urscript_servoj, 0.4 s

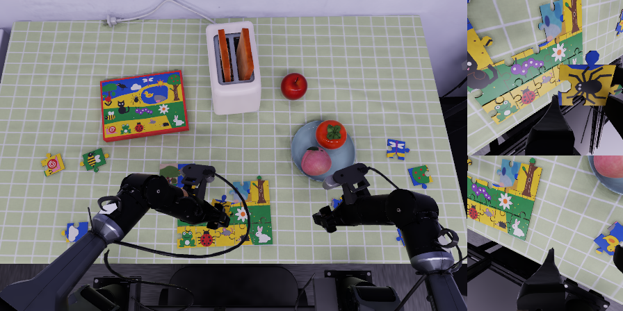R joints -3 71 -42 22 66 -30, 193 -234 118, 3 32 -95, 33 -90 -29, 72. L joints -32 89 -57 -37 59 2, 185 39 122, -21 -50 -84, -22 -81 54, 56. Camera 149 -3 848, 25 -1 -97, -2 -100 0
servoj([-0.0571, 1.2317, -0.7408, 0.3847, 1.1519, -0.5287]) # right
rq_move(72) # right
servoj([-0.5650, 1.5497, -0.9960, -0.6543, 1.0282, 0.0340]) # left
rq_move(112) # left

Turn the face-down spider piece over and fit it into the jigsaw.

servoj([-0.1626, 1.2922, -0.7600, 0.0469, 1.1158, -0.0630]) # right
rq_move(69) # right
servoj([-0.6283, 1.7233, -1.1038, -0.2177, 0.9715, 0.5963]) # left
rq_move(129) # left
